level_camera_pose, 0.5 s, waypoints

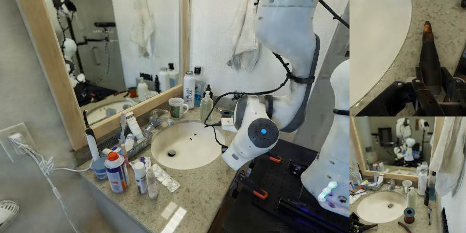R 250 496 562, 12 76 64, 99 -4 -14, 31. Camera 524, -1 48 88, 100 2 0
R563624391512576564599496486031

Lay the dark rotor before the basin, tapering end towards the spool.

R561624390511577563599498486000
